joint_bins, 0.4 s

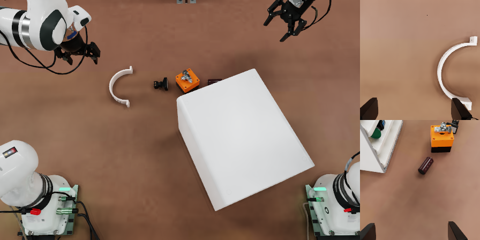R joints 4 26 4 -96 30 103 -127, 576 -322 207, -31 48 -82, 84 55 0, 89. L joints 40 -9 -57 -138 -8 133 -12, 463 397 197, 3 1 -100, 2 -100 -1, 89. Camera -112 18 1019, 38 2 -93, 0 -100 -2

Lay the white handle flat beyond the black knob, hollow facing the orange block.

128 128 128 128 128 128 128 255 129 130 127 130 131 126 125 255
